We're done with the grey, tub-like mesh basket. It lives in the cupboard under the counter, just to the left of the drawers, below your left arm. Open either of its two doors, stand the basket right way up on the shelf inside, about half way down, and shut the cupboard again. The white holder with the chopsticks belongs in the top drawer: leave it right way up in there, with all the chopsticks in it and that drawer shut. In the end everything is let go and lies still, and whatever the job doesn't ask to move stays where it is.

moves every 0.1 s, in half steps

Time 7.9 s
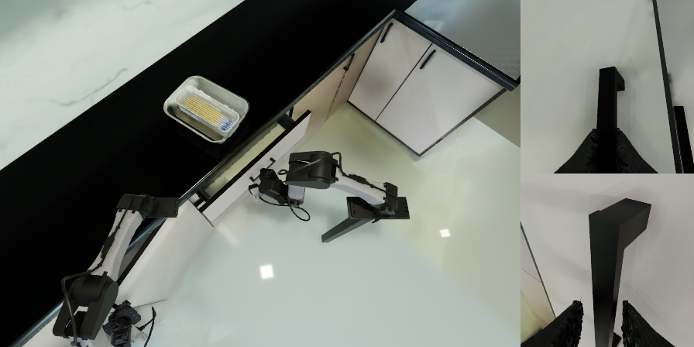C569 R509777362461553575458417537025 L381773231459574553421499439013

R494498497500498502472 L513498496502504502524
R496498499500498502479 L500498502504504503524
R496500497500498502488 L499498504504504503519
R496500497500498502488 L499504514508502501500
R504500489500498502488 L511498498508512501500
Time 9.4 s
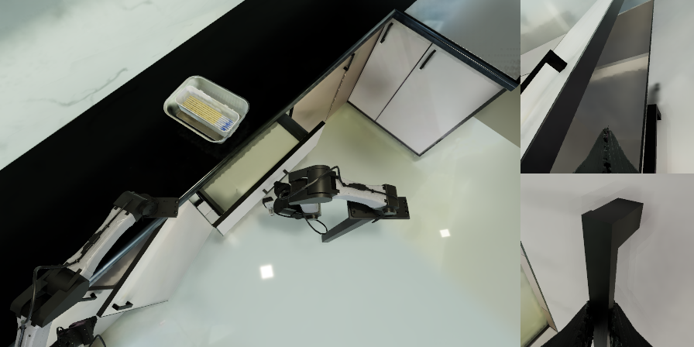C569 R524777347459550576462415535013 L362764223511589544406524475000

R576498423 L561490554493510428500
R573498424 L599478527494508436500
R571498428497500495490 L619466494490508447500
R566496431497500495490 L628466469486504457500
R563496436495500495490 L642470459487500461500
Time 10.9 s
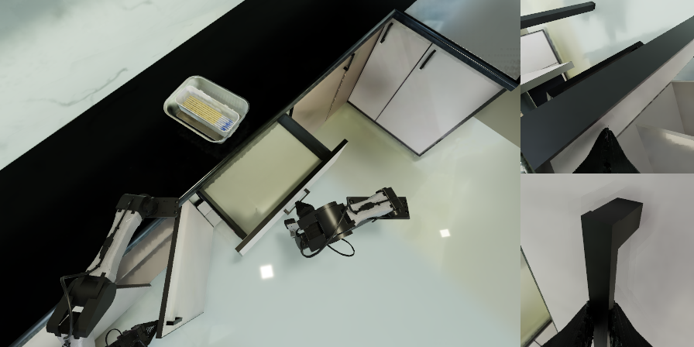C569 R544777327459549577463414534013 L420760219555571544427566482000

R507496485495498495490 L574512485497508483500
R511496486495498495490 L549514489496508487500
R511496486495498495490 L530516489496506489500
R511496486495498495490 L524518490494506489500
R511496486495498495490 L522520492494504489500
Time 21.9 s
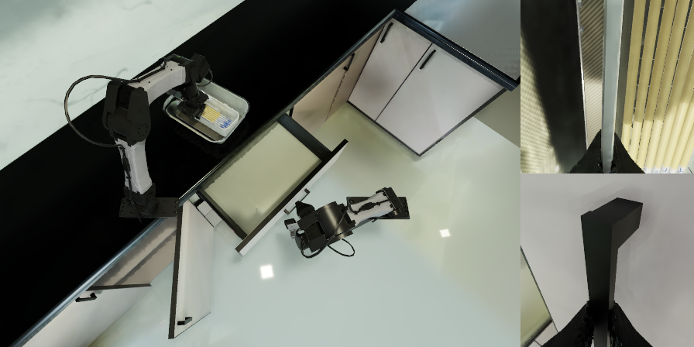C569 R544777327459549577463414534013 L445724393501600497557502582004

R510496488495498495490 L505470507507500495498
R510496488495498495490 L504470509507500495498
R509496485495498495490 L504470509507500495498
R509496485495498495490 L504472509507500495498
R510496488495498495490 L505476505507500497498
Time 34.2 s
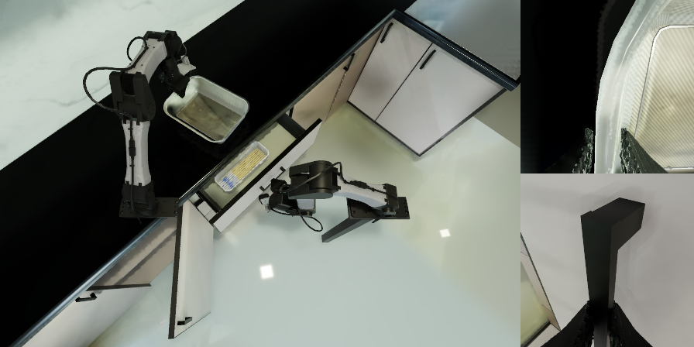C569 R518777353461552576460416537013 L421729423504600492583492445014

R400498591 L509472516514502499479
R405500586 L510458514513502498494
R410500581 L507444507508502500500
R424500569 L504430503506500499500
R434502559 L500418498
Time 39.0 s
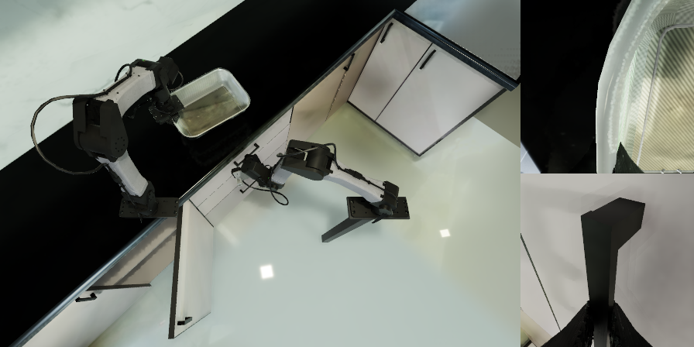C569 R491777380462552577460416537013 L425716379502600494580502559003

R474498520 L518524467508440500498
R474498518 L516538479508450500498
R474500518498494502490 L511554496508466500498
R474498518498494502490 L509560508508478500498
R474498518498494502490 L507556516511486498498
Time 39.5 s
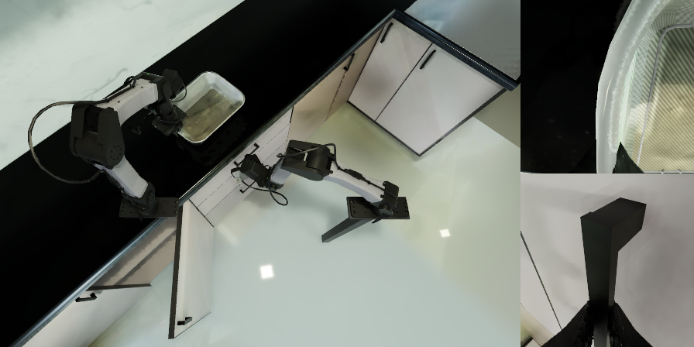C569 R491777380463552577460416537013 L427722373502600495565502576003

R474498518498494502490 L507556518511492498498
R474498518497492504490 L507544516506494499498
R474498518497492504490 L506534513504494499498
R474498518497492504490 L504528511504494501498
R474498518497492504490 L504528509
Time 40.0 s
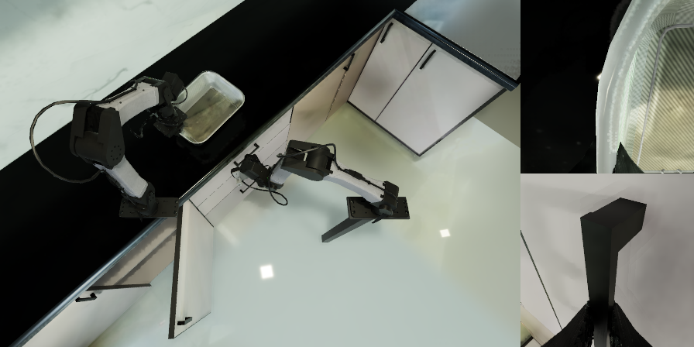C569 R491777380463552577459416537013 L428725374503600498564500577003

R474498518497492504490 L503528505
R474498518497492504490 L502528502
R474498518497492504490 L502524502
R474498518497492504490 L500516502
R474498518497492504490 L499506504
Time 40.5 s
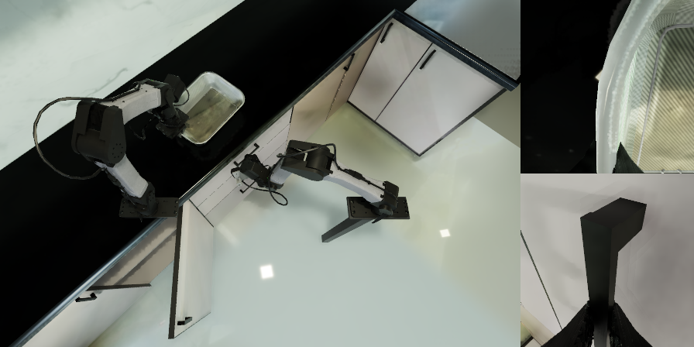C569 R491777380463552577459416537013 L429728375503600499563499578003

R474498518497492504490 L498504500
R474498518497492504490
R474498518497492504490 L496502497
R474498518497492504490 L496500497
R474498518497492504490 L496500497
R474498518497492504490
R474498518497492504490
R474500518497492504490
R474498518497492504490
R474498518497492504490
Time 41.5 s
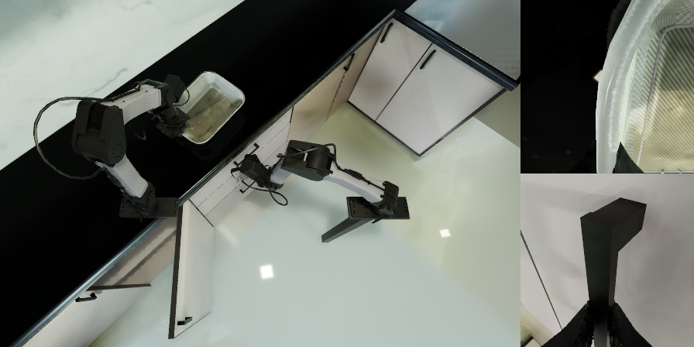C569 R491777380463552577459416537013 L429728375504600499563498578003

R484500511497492504490 L498500498498502500534
R493500503497492504490 L498500498498502500534
R496500501497492504520 L498500498498500500522
R498500500497492504520
R500500500497494504516 L498498500492500490500
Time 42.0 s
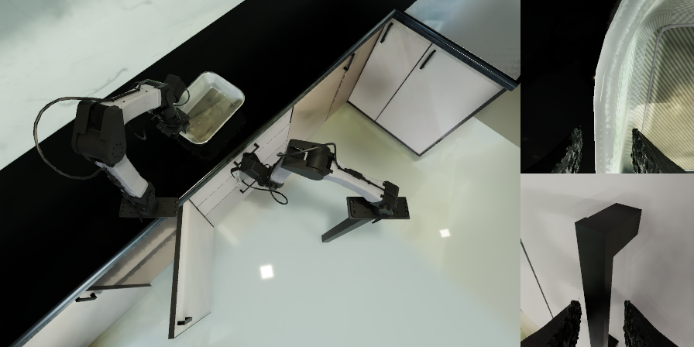C569 R490777380461553576459416537031 L429728375504600499563498578035

R503502496 L498496500485500481500
R511494486 L500492500477500471500
R517486477 L502484498471500462500
R525474462 L507480493466502455500
R523454453 L511478486463504450500
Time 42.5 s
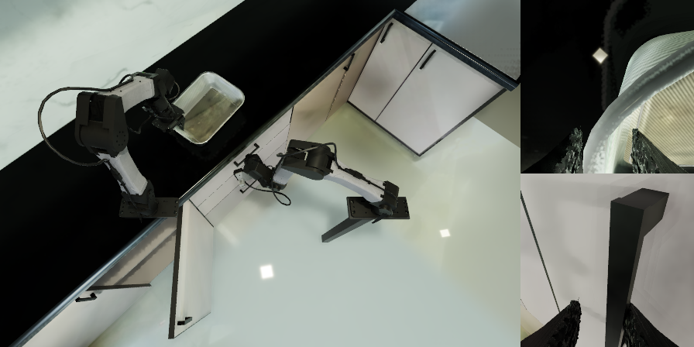C569 R494778378461553575458417537032 L426728379519597488561498579035

R526438438 L514474480459504446500
R529430424 L517472477458504443500
R529410422503504507516 L519468475458502443500
R530394428504506509516 L519464475458502441500
R536388429504508509521 L519466473468500455500
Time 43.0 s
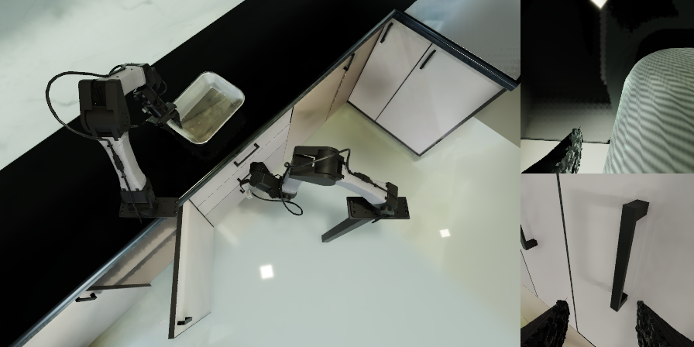C569 R500768363458555573455418536050 L425727380544584469561497579035

R540392428502510509513 L519466473477500469500
R534422451503510505507 L519468473484500479485
R527450477502512502500 L516470479486498485485
R523474498502512500500 L515474485488498488492
R526484503502512498500 L513476486490496490500
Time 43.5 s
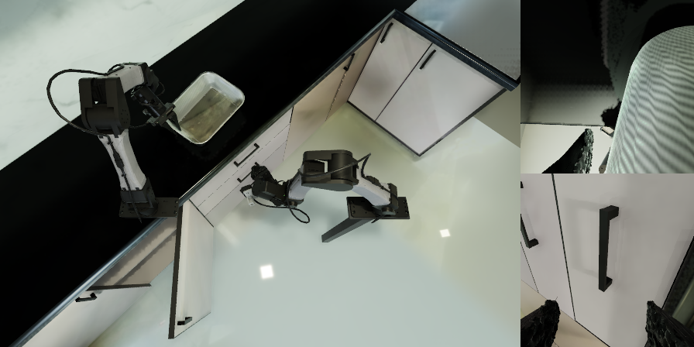C569 R502759355457553573458417536059 L426725378551579464561496579021

R520480504502510500500 L510482488492498490500
R518480503502508500500 L506488489493498495500
R514480503502506500500 L503492493494498497479
R506480501 L501496496496498499479
R500488500 L498500500498498500494
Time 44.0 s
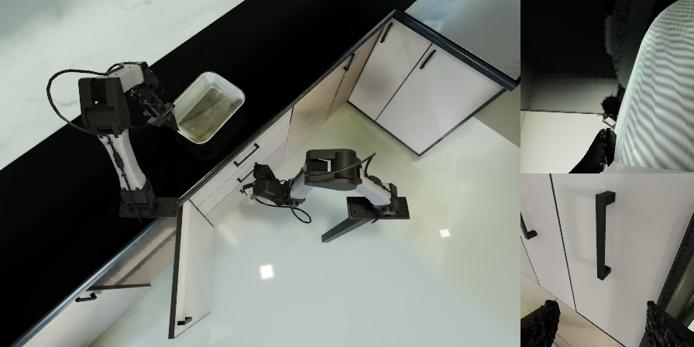C569 R504756355460553575459416537059 L428723377553576462561497579003

R502496500
hold
hold
L500486502
L500470502
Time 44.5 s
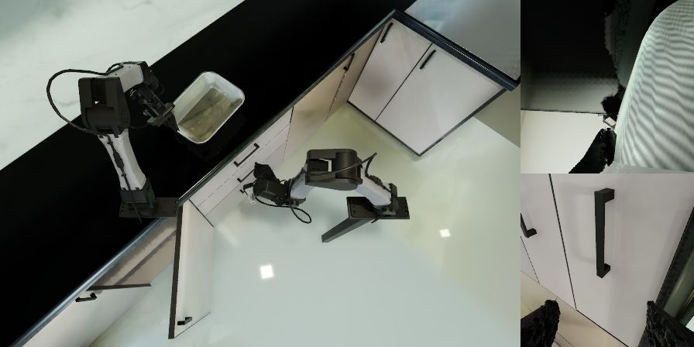C569 R505756355461553575459416537059 L427722377554575462560498580003

L500452500
L500440500
L500450498
L500462498
L500472498506502501498
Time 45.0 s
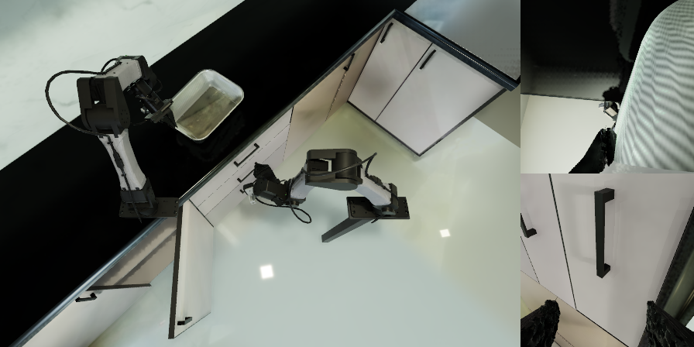C569 R505756355461553575459416537059 L427717377554574459560501580003

L502476500508502500498
L501478504510502500498
L501478504510500500498
L501480504510502500498
L501480504510500500498
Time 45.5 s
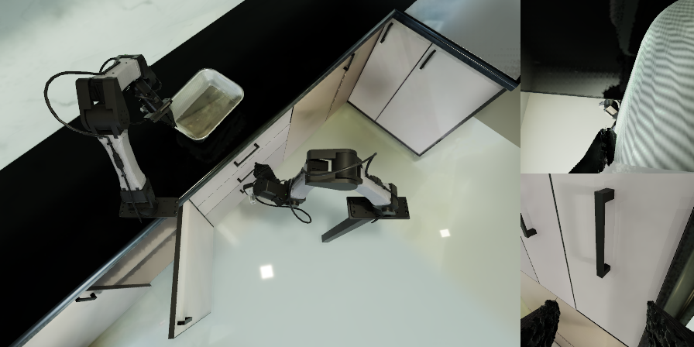C569 R505756355461553575459416537059 L427715377554575460560499580003

L501486504508500500498
L502494502
hold
L502504500
L502504500
L502504500
L502504500
L502504500
L500504500
L500504500
L500504500
L502504500
L502504500
L500504500
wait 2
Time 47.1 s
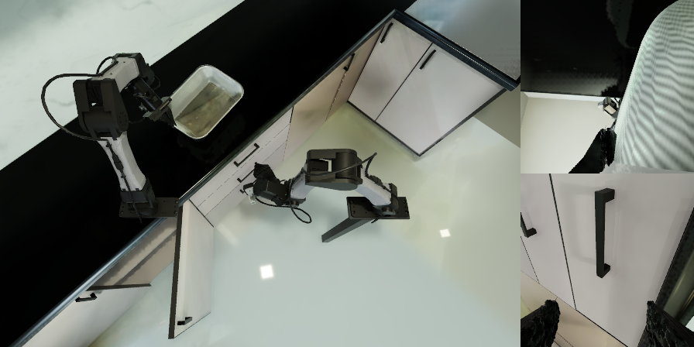C569 R505756355461553575459417537059 L427714377554576462560498580003

hold
hold
hold
hold
hold
L466494484502496502498
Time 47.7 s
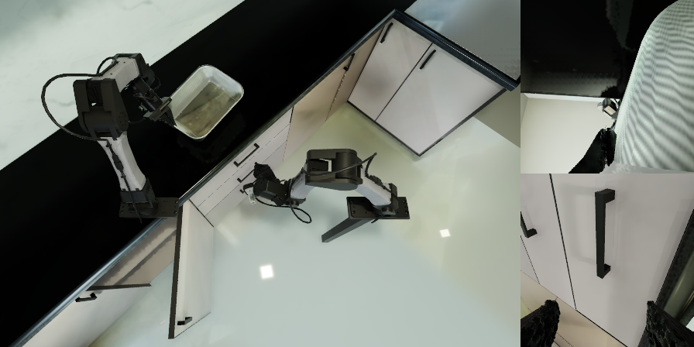C569 R505756355460553575459417537059 L427714377554576462560497580003

L433488467506492503498
L392478445511484506498
L365470436518484512498
L354470424521486516498
L351476413523490521498
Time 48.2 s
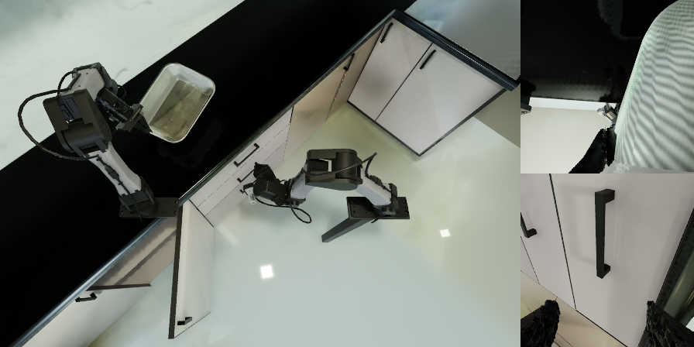C569 R505756355460553575459417537059 L406710367558579480544490589003

L352482399518492524498
L354484391517494528498
L357484384513500529498
L362482378509502530498
L370482370503508529498
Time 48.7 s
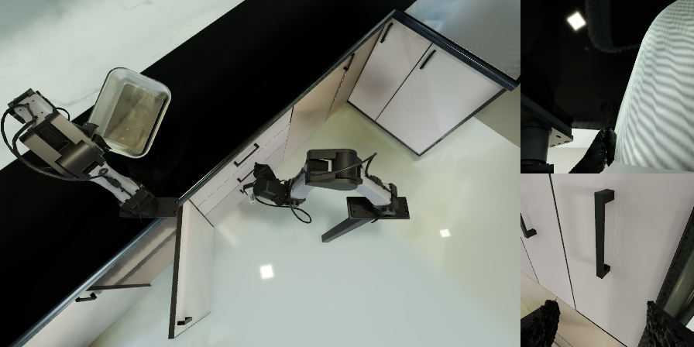C569 R505756355460553575459417537059 L376707348545589503531482593003

L375480365496510530498
L379474361493516529498
L382470360489518528498
L390468351483518525498
L399470345480518519498
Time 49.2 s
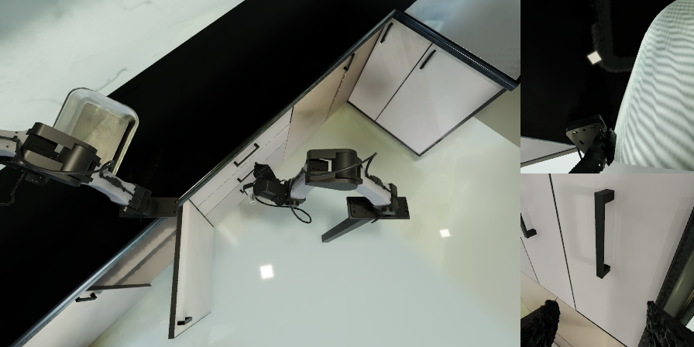C569 R505756355460553575459417537059 L352703323525597505532487594003

L411472337475520514498
L419472334474520509498
L430468330472522507498
L437462327472522507498
L450460324471524503498
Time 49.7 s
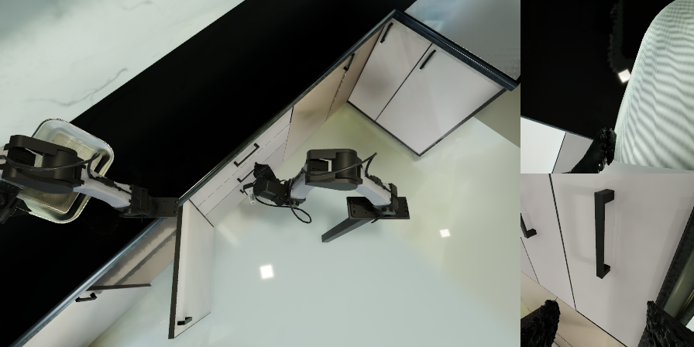C569 R505756355460553575459417537059 L335696292510599495536501593003

L460458322469524500498
L477460319469528494498
L490464315468530488498
L513476313468534476498
L529486312469536468498
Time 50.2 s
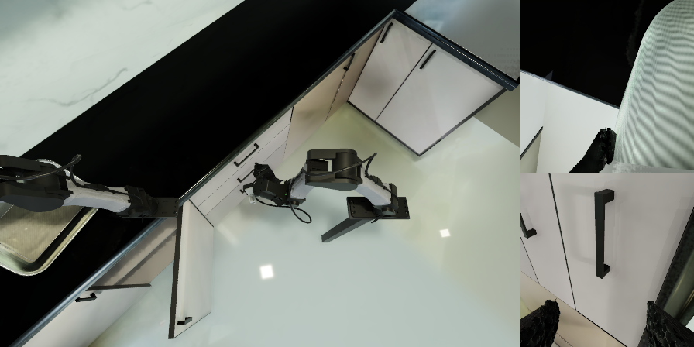C569 R505756355460553575459417537059 L329688258504598481547515587003

L549506316472536456498
L563520318473536448498
L568538321476534445498
L570548322478532445498
L566558321477526449498
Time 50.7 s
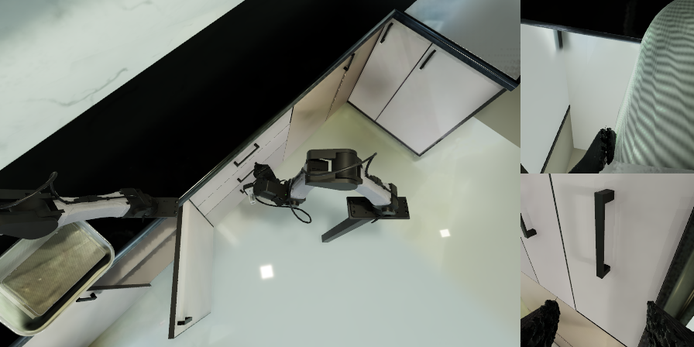C569 R505756355460553575459417537059 L339694226520594472564509576003

L561562318476524453498
L556566323476518457498
L552570329473516460498
L550578342472508464498
L546582354471504468498
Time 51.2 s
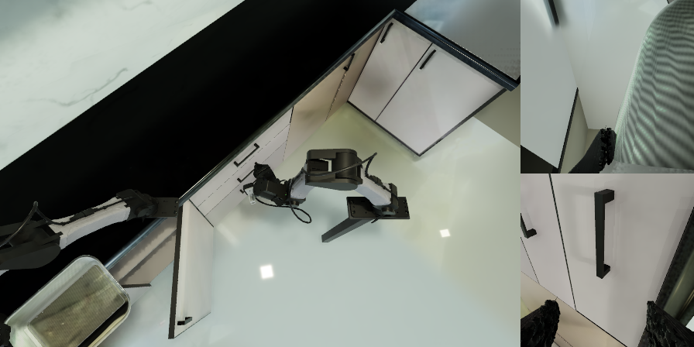C569 R505756355460553575459417537059 L348710199532588465571502570003

L539584367471496472498
L535584378468492476498
L527552409471492480498
L522520437475494481498
L518494457477496483498
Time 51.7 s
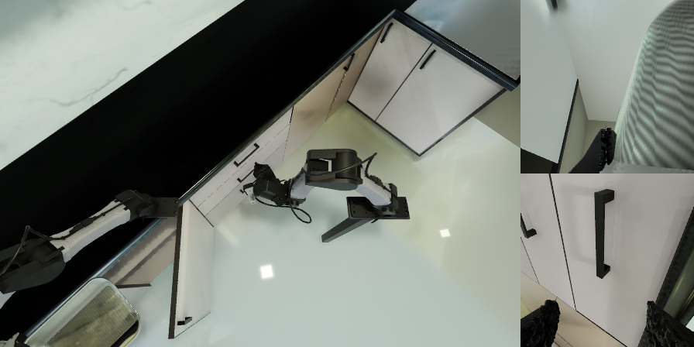C569 R505756355460553575459417537059 L351724187536585461570503571003

L519486465479496482498
L520490469481496482498
L521490473483496481498
L521492475485496481498
L520496479489496484498
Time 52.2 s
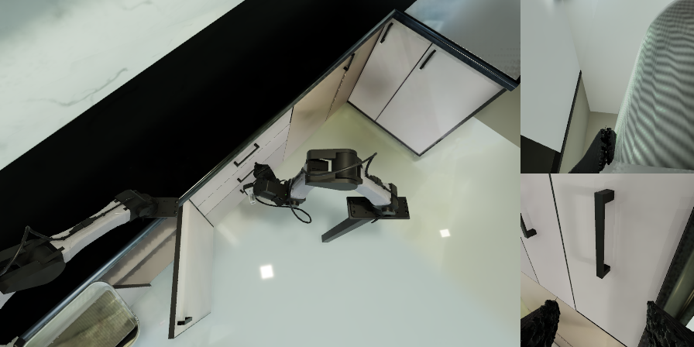C569 R505756355460553575459417537059 L351723184538581456570506571003

L517498487492496486498
L514496492494498491498
L511492494495498493498
L511492496495498493498
L511494498497498493498
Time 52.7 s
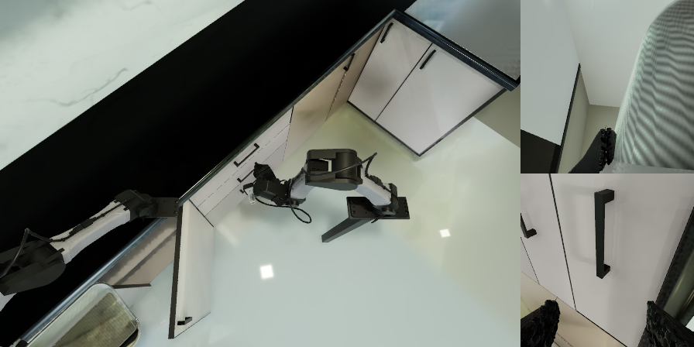C569 R505756355460553575459417537059 L352723183541579455569505572003

L508496500
L504498501
hold
hold
hold
L509536485496494499498
